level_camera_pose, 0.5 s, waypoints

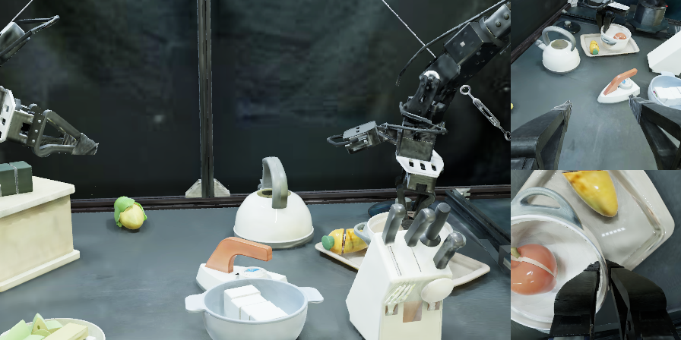R 219 391 1097, -17 99 3, 15 -1 99, 3. L -215 236 968, 87 33 36, 42 -10 -90, 59. Camera 436, 0 27 96, 100 0 0
R555598524483599503515499599003 L446559492587533536542490410059

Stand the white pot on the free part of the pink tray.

R555597524483599502514500599031
